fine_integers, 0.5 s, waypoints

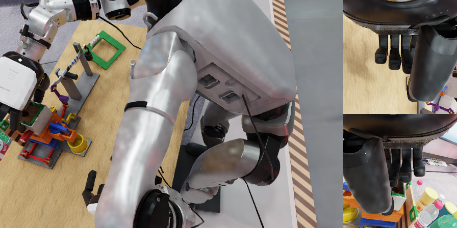R 351 112 326, 17 -1 -98, 11 99 1, 66, tips 8 70 201, -10 191 197, -14 79 131, -32 79 122, -51 87 115. L 139 199 279, 56 -83 -7, -71 -52 48, 56, tips -53 -79 191, -71 -188 184, -50 -79 119, -66 -78 108, -83 -83 96. Camera -54 359 879, 8 -48 -87, -99 -17 0
35114,11228,32586,1682,29620,-71,6562,769,6960,20057,-1001,19086,19743,-1432,7866,13103,-3171,7938,12179,-5145,8710,11521,13889,19937,27866,17497,-4254,12420,5635,-5310,-7939,19051,-7105,-18823,18371,-4973,-7923,11915,-6557,-7847,10801,-8328,-8327,9577

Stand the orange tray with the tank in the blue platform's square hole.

34922,11128,32105,1661,29691,-167,1884,775,6918,20033,-1001,19059,19749,-1430,7864,13095,-3169,7937,12173,-5145,8710,11519,13895,19906,27879,17474,-4259,12417,6207,-5330,-8009,19077,-7105,-18821,18372,-4967,-7920,11903,-6555,-7846,10798,-8326,-8327,9576
